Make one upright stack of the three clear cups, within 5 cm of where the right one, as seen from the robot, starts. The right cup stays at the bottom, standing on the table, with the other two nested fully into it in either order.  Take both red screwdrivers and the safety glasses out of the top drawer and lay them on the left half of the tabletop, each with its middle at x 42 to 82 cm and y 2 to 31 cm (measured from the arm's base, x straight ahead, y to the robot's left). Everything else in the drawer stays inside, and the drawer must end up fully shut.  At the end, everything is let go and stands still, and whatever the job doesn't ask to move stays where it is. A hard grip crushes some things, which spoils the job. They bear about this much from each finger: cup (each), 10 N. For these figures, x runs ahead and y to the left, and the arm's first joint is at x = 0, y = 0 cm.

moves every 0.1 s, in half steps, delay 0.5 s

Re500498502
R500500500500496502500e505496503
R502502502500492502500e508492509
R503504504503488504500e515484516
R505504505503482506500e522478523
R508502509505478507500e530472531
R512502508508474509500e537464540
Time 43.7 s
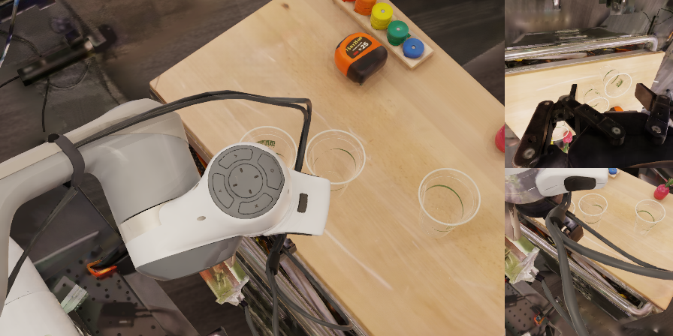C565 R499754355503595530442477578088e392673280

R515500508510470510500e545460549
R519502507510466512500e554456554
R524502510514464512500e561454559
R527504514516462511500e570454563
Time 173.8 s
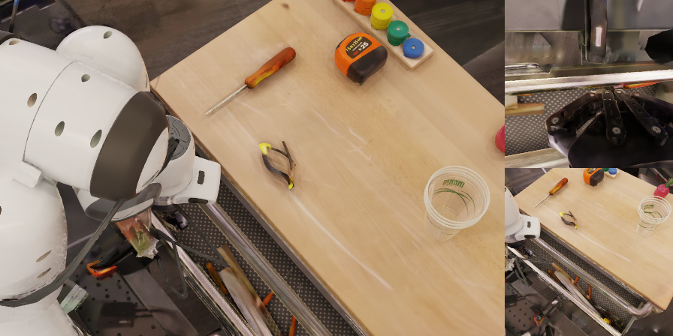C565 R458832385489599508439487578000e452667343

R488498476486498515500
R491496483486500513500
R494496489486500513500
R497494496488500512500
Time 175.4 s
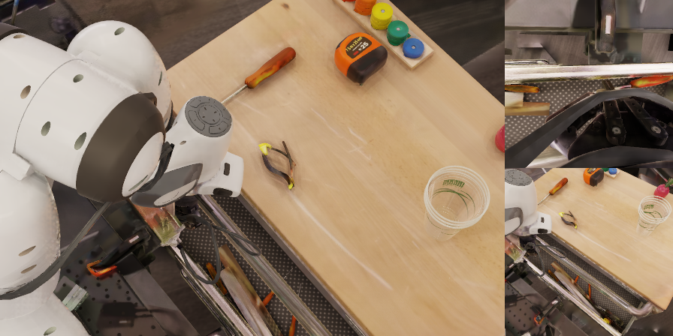C565 R461833384476597495438489578000e451667344

hold
hold
hold
hold
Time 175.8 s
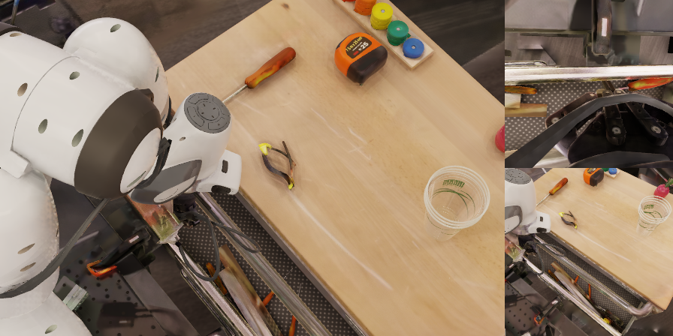C565 R460833385475597494438489578000e450667344

R497506496
R495514493498500502500
R493522493
R493528493497500505500
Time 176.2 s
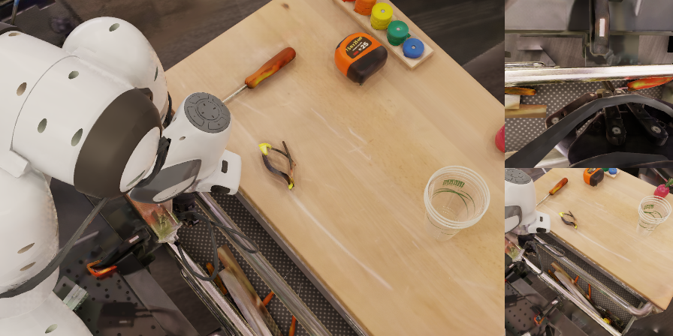C565 R460833385475597494439489578000e450667345

R495532497495498507500
R498534500492498512500
R500528502493498509500
R504520501497498505500
R510514509509496490500
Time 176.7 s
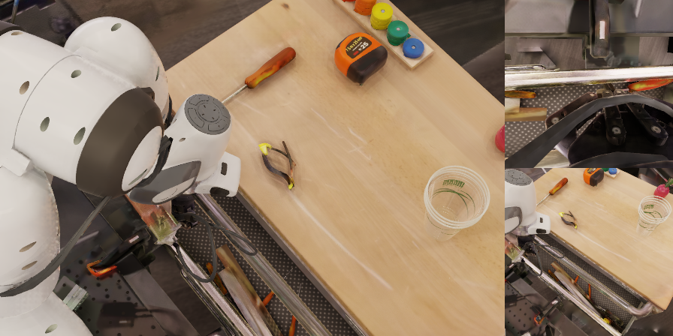C565 R459834384474596493440489579000e451668346

R511510514518494477500
R512508520523494470500
R507506517523494470500
R510504512522494472500
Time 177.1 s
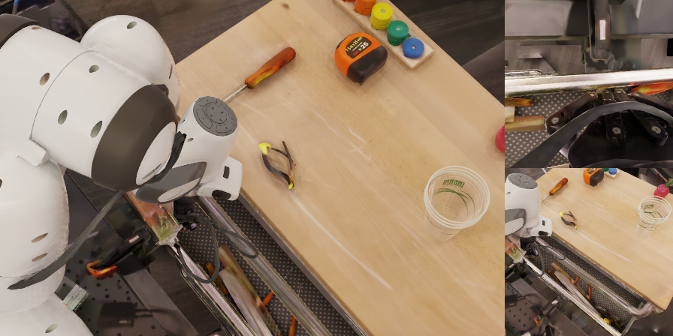C565 R458837384469595491442489580000e454670348

R516504513522496474500
R520504513522496476500
R521504515520496476500
R519504515520496476500
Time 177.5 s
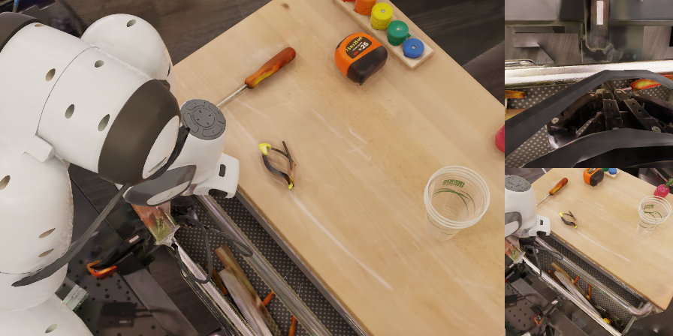C565 R460838388481598499440489579000e454671350

R516502520522496474500
R508502513517494481500e559540510
R501502506512494488500e547530504
R497490494500494502500
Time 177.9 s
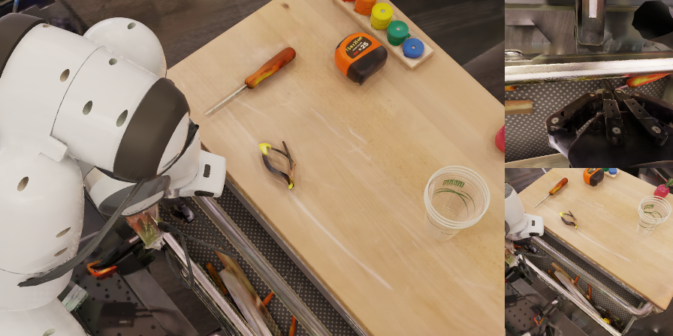C565 R462838391493599509439489578000e457674351

R494474487492496512500
R479458493487496520500
R468442503486494525500
R468444518491494520540
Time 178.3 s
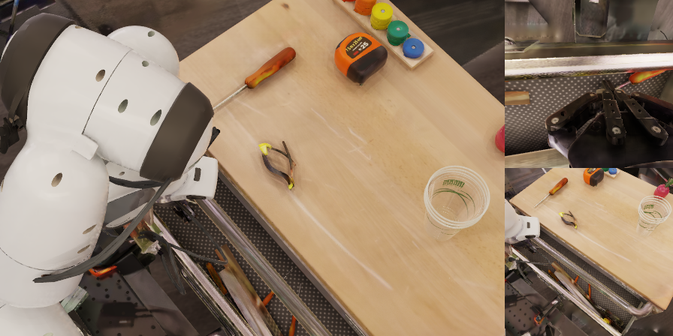C565 R463839393503599517437489577000e461676353

R468452526494494515540
R466468524498496514540
R467484520496500515540
R470492517498502514535e484496501
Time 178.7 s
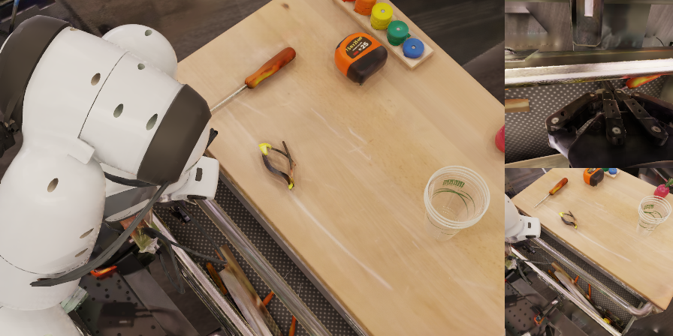C565 R460837392493599511439487578000e458674350

R475494518498502512526e487498504
R477494518500500510516
R486494513501496506507
R491496510501496504500
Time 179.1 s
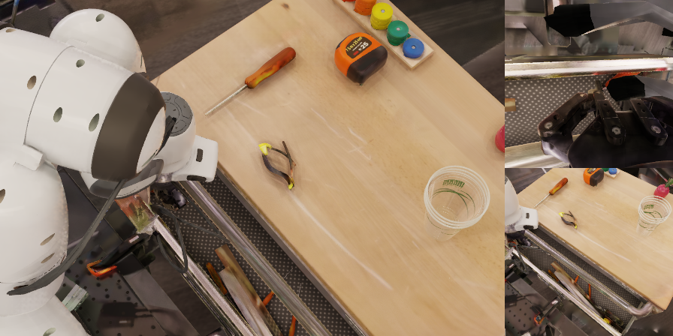C565 R454832396483598508438483577031e450669348

R493498507499496504500
R489498508499498506500
R488500510499498506500
R490500510
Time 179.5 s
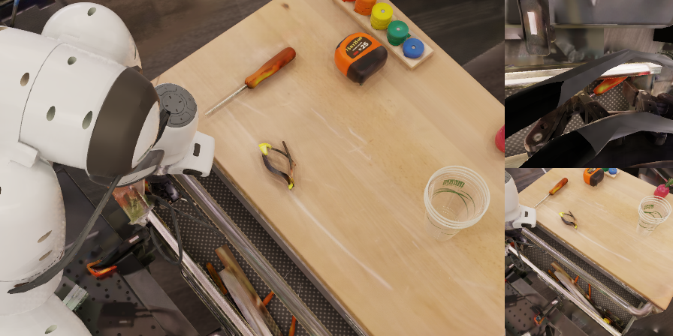C565 R450832399477597507441480579057e448669348

R495502507
R496502503
hold
hold
